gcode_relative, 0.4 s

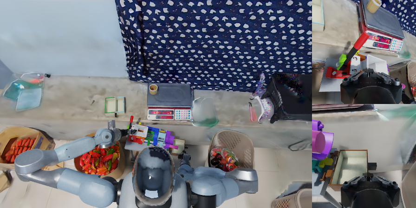R 370 -211 -101, 70 -8 -71, -12 -99 0, 3. L 420 148 142, 47 -49 -74, -11 -86 51, 3. Camera -88 -12 1334, 52 2 -85, 4 -100 0

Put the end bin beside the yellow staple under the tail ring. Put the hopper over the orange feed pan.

T1 G91 G1 X0.0 Y0.0 Z0.0 A0.0 B0.0 C0.0 S0.0
T2 G91 G1 X-2.4 Y0.2 Z0.9 A0.0 B0.0 C0.0 S0.0
